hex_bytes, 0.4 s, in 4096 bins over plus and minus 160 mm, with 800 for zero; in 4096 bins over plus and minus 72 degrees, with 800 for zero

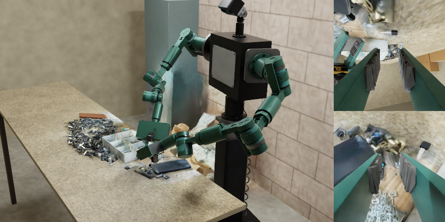R -88 815 1619, -19 73 -65, -97 -1 26, 24. L -112 768 1529, -59 58 57, -71 -2 -71, 25. Camera 862, 0 34 94, 100 0 0

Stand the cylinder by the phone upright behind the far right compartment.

7F27B87E780D809824B2E800800800800800800AB5
